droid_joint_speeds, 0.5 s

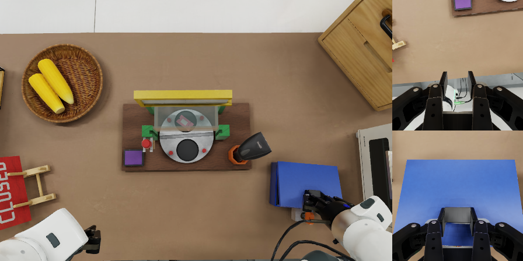R joints -29 -45 41 -164 41 138 -13, 386 -329 101, 29 3 -96, -9 -99 -6, 36. L joints 8 -39 -22 -130 -14 94 0, 342 264 303, 0 0 -100, -11 -99 0, 35. Camera 484 11 870, 13 1 -99, -1 -100 -1

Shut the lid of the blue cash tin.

[0.02, 0.01, 0.04, -0.05, 0.09, 0.08, -0.03, 1.00, 0.00, 0.00, 0.00, 0.00, 0.00, 0.00, 0.00, 0.60]
